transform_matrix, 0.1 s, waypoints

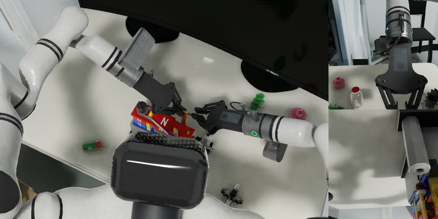R 333 -58 170, 30 81 -50, -94 35 0, 12. L 320 -15 200, -29 -81 -50, -94 34 0, 4. Camera -44 -20 981, 42 5 -91, 13 -99 0
right matrix: -0.176 -0.938 0.298 0.333 -0.468 0.346 0.814 -0.058 -0.866 0.004 -0.499 0.170; gripper: 0.012
left matrix: -0.168 -0.942 -0.290 0.320 -0.476 0.336 -0.813 -0.015 0.863 0.001 -0.505 0.200; gripper: 0.004

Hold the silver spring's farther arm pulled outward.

right matrix: -0.168 -0.940 0.298 0.333 -0.473 0.342 0.812 -0.057 -0.865 -0.005 -0.502 0.169
left matrix: -0.165 -0.941 -0.297 0.321 -0.474 0.340 -0.812 -0.017 0.865 0.007 -0.502 0.194; gripper: 0.000
